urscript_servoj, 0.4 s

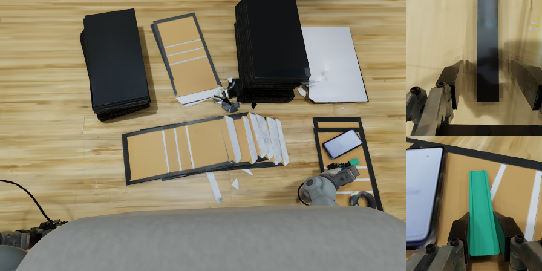R joints -85 70 34 68 55 17 37, 221 -619 21, 33 -75 -57, -92 -39 0, 26. L joints 111 -33 -25 -66 16 -33 31, 15 499 19, 5 -37 -93, -99 -14 0, 51. Camera 96 24 946, 30 -4 -95, -4 -100 3
servoj([-1.4814, 1.2164, 0.5883, 1.1793, 0.9610, 0.3022, 0.6399]) # right
rq_move(191) # right
servoj([1.9373, -0.5775, -0.4419, -1.1519, 0.2755, -0.5775, 0.5332]) # left
rq_move(126) # left

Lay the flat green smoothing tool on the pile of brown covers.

servoj([-1.4750, 1.2191, 0.5853, 1.1659, 0.9609, 0.3072, 0.6311]) # right
rq_move(255) # right
servoj([1.9054, -0.5851, -0.4105, -1.1273, 0.2805, -0.5824, 0.5244]) # left
rq_move(125) # left
